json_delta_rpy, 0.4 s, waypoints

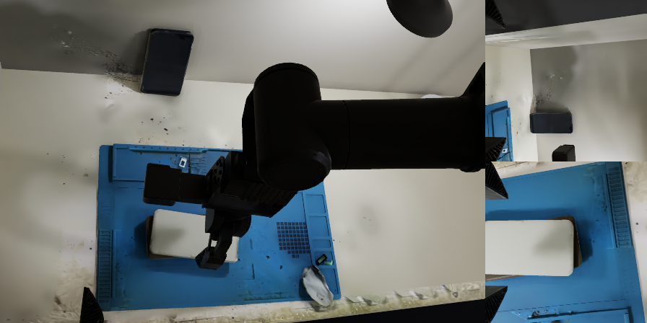R 356 -22 84, -1 0 -100, 98 -18 -1, 92. L 272 224 238, 96 -14 -23, -14 -99 0, 108. Camera 160 199 846, 36 -35 -87, -13 -94 32

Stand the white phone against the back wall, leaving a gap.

{"right": {"position": {"x": 3.4, "y": 13.7, "z": -23.1}, "rotation": {"roll": -1.3, "pitch": -0.1, "yaw": 0.3}}}
